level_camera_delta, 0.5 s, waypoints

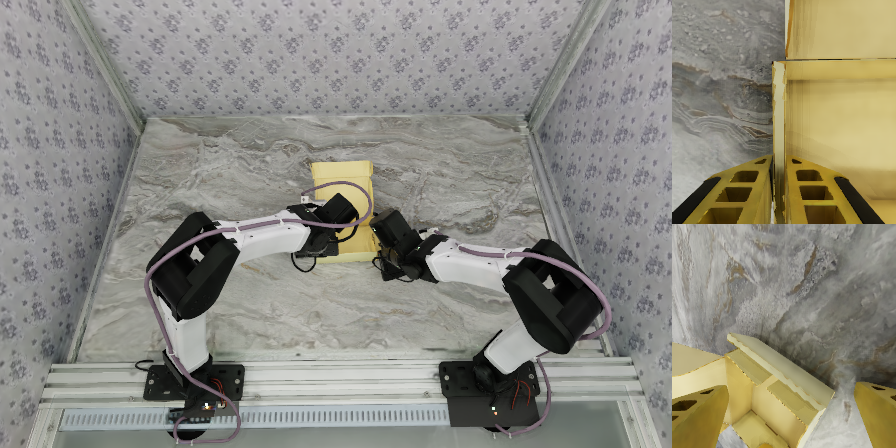R 113 896 484, -16 79 59, 22 61 -76, 87. L -50 909 491, -4 91 42, 100 2 6, 6. Camera 942, 0 86 52, 100 0 0

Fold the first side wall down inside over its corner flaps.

R486457520500500500501 L500500500500500500494
